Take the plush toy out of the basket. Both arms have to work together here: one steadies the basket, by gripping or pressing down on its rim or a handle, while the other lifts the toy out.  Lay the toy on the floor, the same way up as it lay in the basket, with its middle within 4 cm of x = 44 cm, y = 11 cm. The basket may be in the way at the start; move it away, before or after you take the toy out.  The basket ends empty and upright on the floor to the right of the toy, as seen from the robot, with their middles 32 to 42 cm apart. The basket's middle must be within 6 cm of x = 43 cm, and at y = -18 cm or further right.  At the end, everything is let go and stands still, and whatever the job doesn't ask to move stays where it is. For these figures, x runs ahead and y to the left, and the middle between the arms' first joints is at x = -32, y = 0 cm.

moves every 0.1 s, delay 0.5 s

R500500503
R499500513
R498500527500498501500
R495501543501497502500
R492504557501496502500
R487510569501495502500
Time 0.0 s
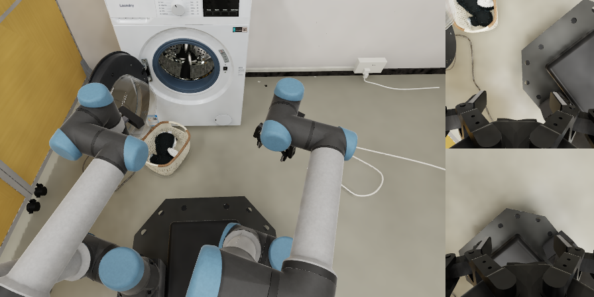C554 R533694389498600498579500438085 L411691383501600500578500438085

R480517580501494503500
R472527588501494504500
R463537594501494504500
R454550595500494503500
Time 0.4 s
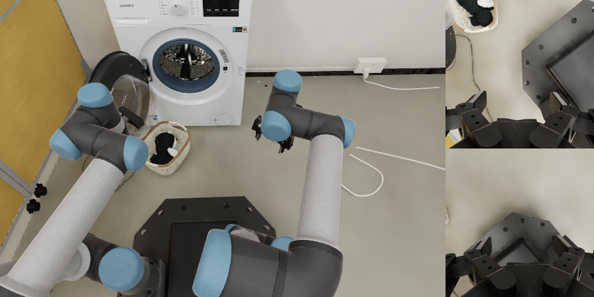C554 R531695403497600499580502441085 L411691383501600500578500438085

R444561594500493504500
R434573588500493504500
R426584580500493504500
R421592569500493504500
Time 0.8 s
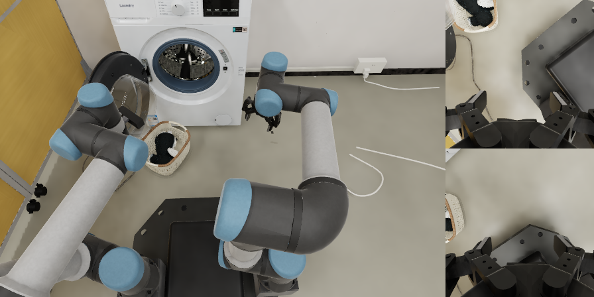C554 R521703433493600500584506447085 L411691383501600500578500438085

R419597557499493504500
R419599544499493504500
R421598530499494503500
R428593519499495503500
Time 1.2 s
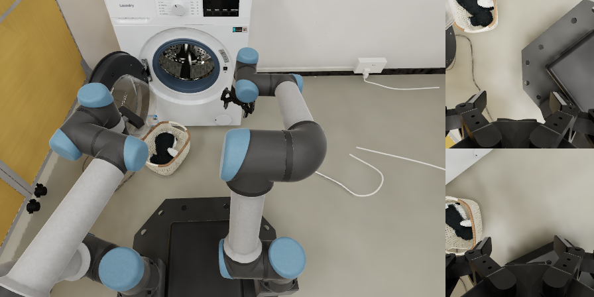C554 R494731468488599499589511455085 L411691383501600500578500438085

R437584509499496503500
R449570503499496502500
R461554498499497501500
R476534497
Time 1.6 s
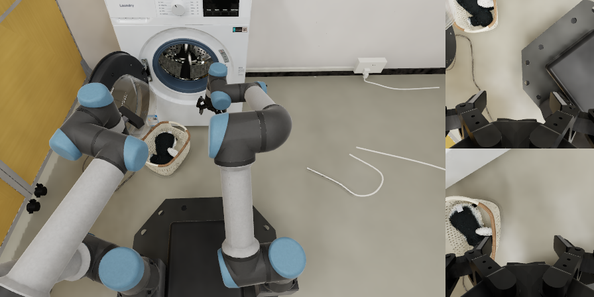C554 R468761482484599498591514462085 L411691383501600500578500438085

R489517497
R496506498
R499503498
R499503498
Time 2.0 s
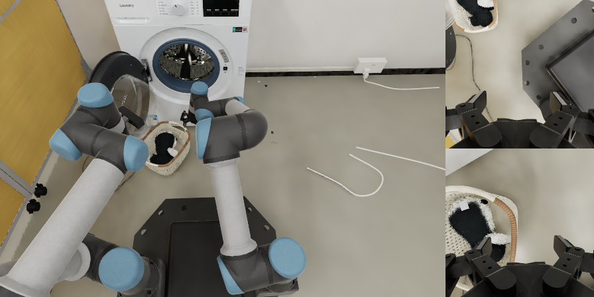C554 R447788484481598496593516466085 L411691383501600500578500438085

R499503498
R499503498
R499503498
R500502498
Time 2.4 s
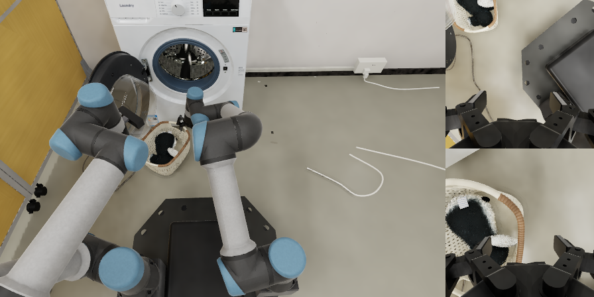C554 R446791484481598496593516466085 L411691383501600500578500438085

hold
hold
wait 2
R499505500500500501493
R498510500500500501493
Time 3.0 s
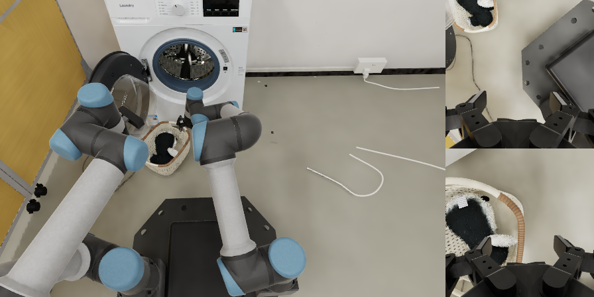C554 R446791483481598496593516466085 L411691383501600500578500438085

R497515500500500500486
R498515501500500500492
R498515501500500500485
R498515501500500500493
R498515501500500499486
